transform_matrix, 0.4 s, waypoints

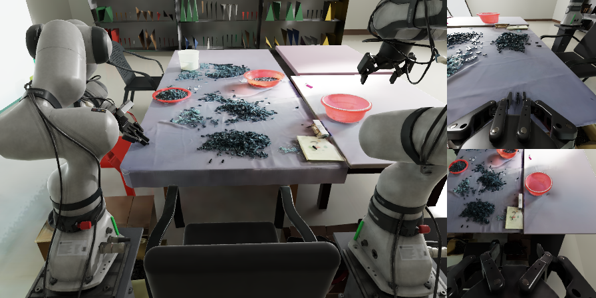R 346 -439 369, 43 3 -90, 5 -100 -1, 89. L 610 392 15, -9 -77 -63, -99 10 1, 30. Camera -621 18 680, 87 2 -50, 2 -100 0
right matrix: 0.902 0.046 0.429 0.346 0.037 -0.999 0.028 -0.439 0.430 -0.010 -0.903 0.369; gripper: 0.089
left matrix: -0.061 -0.994 -0.085 0.610 -0.629 0.105 -0.770 0.392 0.775 0.007 -0.632 0.015; gripper: 0.030

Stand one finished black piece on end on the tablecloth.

left matrix: -0.065 -0.994 -0.083 0.610 -0.640 0.106 -0.761 0.391 0.765 0.004 -0.644 0.006; gripper: 0.000
